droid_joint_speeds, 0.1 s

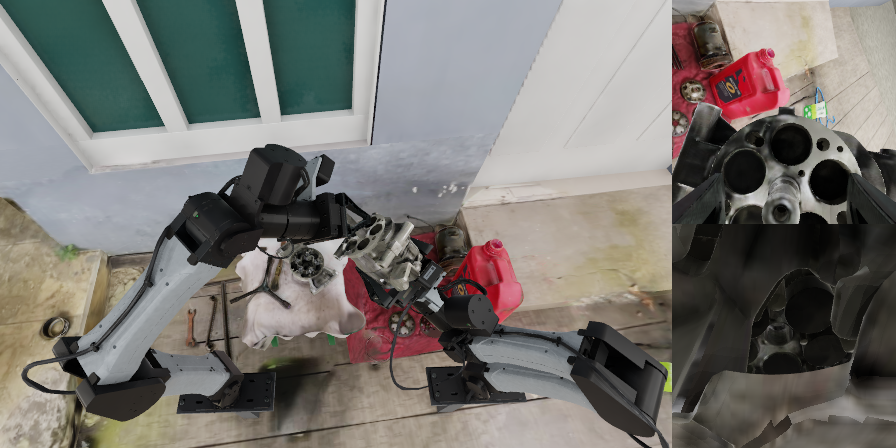R joints 52 58 8 82 -3 -14, 171 -48 320, 48 70 52, 71 -67 24, 92. L joints -46 73 98 -61 17 -46, 192 5 390, 32 -76 -57, -30 -65 70, 60. Camera -154 36 900, 56 -1 -83, -3 -100 -1

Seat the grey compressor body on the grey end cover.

[0.00, 0.00, 0.00, 0.00, 0.00, 0.00, 0.47, 0.00, -0.01, -0.06, 0.05, 0.00, 0.00, 0.40]
